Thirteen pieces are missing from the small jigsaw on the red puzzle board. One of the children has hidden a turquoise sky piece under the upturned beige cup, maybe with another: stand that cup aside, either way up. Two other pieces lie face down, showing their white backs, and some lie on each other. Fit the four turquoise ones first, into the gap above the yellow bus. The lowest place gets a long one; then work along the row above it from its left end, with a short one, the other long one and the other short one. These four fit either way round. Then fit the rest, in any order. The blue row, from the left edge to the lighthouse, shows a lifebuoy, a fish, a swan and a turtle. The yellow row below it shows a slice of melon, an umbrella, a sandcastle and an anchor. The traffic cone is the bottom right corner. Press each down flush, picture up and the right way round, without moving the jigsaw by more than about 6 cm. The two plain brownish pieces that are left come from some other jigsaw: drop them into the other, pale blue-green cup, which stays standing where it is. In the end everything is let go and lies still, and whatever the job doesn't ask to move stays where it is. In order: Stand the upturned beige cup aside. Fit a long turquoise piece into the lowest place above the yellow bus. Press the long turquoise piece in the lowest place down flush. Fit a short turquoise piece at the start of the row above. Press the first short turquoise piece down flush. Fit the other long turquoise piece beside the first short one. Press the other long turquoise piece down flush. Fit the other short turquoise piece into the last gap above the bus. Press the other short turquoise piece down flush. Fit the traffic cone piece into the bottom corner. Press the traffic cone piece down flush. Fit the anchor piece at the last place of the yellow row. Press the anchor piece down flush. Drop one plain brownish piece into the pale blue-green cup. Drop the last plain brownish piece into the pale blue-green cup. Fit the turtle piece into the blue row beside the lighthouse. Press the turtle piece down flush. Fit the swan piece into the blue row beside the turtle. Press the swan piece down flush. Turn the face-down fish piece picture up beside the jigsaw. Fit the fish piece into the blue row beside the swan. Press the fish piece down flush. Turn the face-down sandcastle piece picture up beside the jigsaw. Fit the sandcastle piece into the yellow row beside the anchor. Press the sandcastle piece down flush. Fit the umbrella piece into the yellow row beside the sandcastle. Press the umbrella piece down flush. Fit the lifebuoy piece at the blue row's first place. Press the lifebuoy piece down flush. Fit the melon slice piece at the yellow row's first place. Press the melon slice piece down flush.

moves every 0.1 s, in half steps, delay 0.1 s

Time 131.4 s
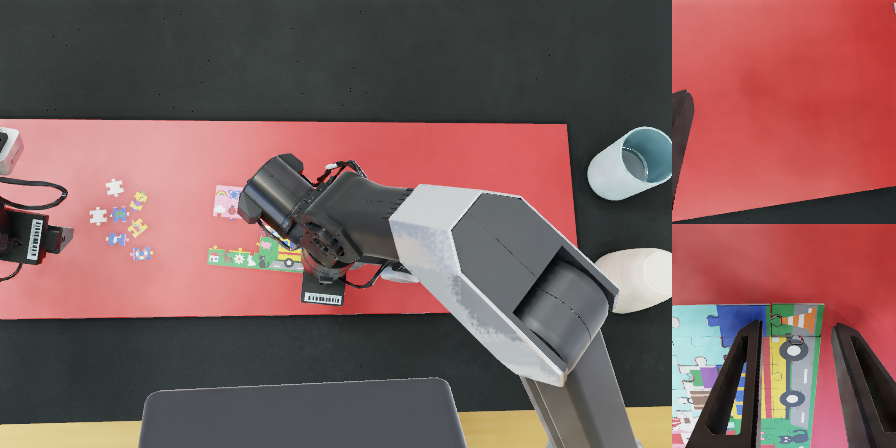C578 R513709278501600500491500400031 L429694286505596527599499484095

R500500500500500500491
R500500500500500500494
hold
hold
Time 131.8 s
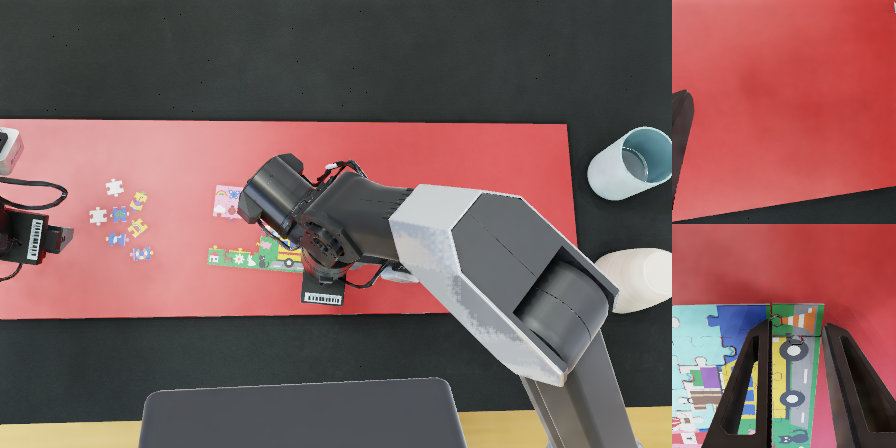C578 R513709278501600500491500400023 L429694286505596527599499484095

hold
R498498500
R498496502
R498496502502500502500
R499494504
hold
